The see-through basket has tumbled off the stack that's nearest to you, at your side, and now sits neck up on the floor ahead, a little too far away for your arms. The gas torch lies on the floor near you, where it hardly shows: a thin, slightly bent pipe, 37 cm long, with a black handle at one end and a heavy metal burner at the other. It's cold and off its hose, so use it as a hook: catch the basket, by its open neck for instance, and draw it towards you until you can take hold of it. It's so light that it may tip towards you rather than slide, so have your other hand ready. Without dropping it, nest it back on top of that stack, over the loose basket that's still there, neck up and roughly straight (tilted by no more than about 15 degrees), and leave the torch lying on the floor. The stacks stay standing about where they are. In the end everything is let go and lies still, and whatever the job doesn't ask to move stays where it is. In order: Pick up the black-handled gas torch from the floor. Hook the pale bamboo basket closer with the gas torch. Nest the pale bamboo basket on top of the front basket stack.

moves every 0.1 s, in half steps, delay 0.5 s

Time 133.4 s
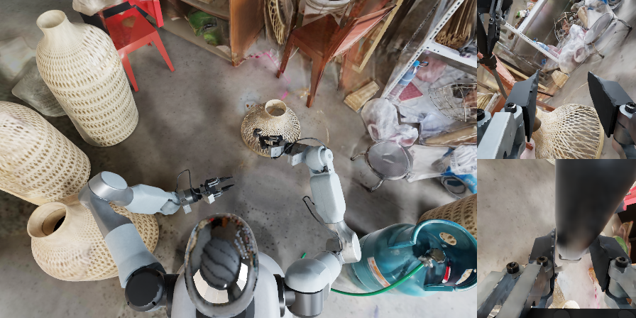C564 R525758402429545554498421562026e599757280 L496782359593502536520580444041e389699316

R514496550498512498490
R517496563498516498490
R518490576498518500490
R512494550498510500490
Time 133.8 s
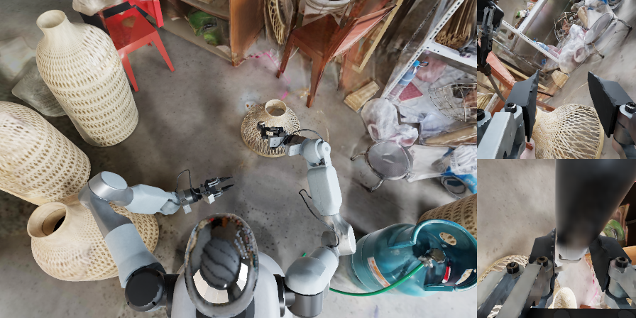C564 R528756416435545561505422563026e595755287 L496782359593502536520580444041e389699316

R514496550498512500490
R516496565498516498490
R518490576498518498490
R514492550498512500490
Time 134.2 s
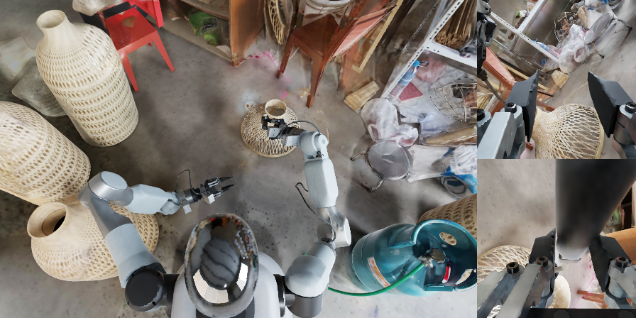C564 R530755426441546566510423563026e592754293 L496782359593502536520580444041e389699316

R515496551498512500490
R519498564496516499490
R517492571496518499490
R514492550498512498490
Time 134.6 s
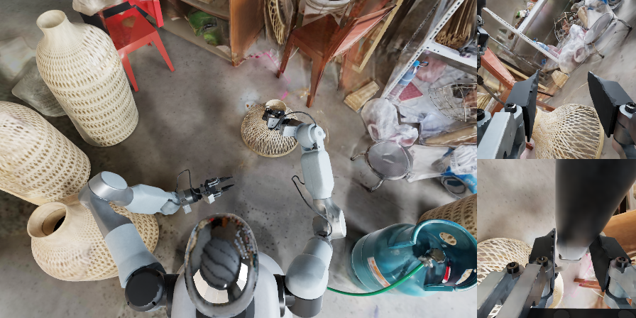C564 R533753439448546572517423562026e587750301 L496782359593502536520580444041e389699316

R512496539498510498490
R514500540498510498490
R512496538498508500490
R512496531498508500490
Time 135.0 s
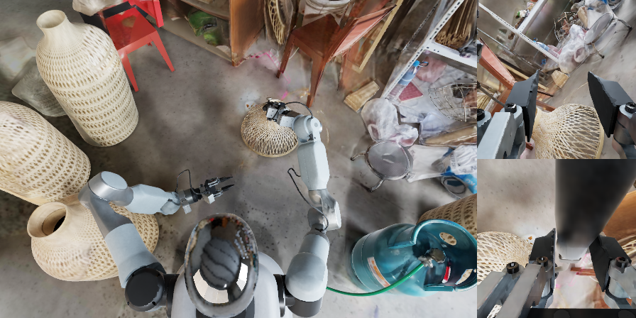C564 R535752451455547576523424561026e582746308 L496782359593502536520580444041e389699316

R511498525498508498490
R508498520
R507498516500504498490
R509498514
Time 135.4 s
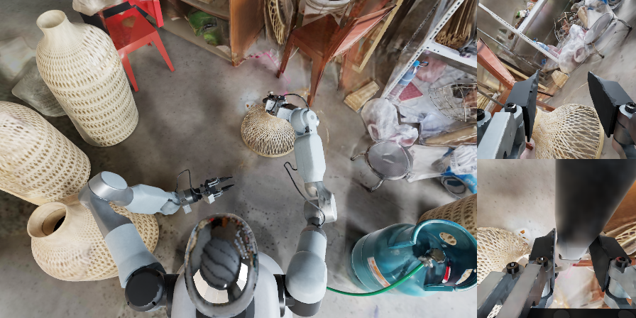C564 R536751458459548578527425560026e578742313 L496782359593502536520580444041e389699316

R508498512
R507496514498504498490
R507496514
R504498511
